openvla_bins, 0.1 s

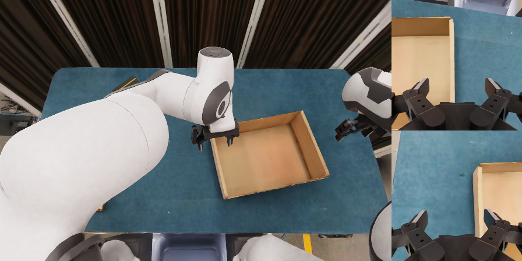R 503 18 728, 3 54 84, -98 18 -8, 85. L 63 49 736, 6 68 73, -98 16 -7, 85. Camera 885, 1 -36 -93

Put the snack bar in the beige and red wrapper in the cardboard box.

131 128 126 128 128 128 254 128 128 127 128 128 128 255
